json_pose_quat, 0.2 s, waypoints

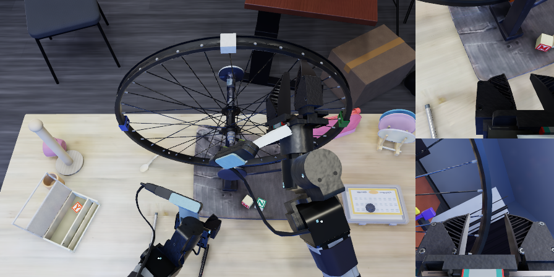R 414 -131 627, 95 4 30, -27 -35 90, 56. L 298 38 124, 72 -34 -60, -38 -92 7, 44. Camera 7 1 1117, 48 3 -88, 2 -100 -3
{"right": {"position": [0.414, -0.131, 0.627], "rotation": [0.451, 0.478, 0.349, 0.668], "gripper": 0.056}, "left": {"position": [0.298, 0.038, 0.124], "rotation": [0.115, 0.882, -0.159, 0.429], "gripper": 0.044}}

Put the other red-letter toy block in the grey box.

{"right": {"position": [0.413, -0.132, 0.626], "rotation": [0.450, 0.476, 0.350, 0.669]}, "left": {"position": [0.302, -0.009, 0.127], "rotation": [0.146, 0.849, -0.217, 0.460], "gripper": 0.045}}
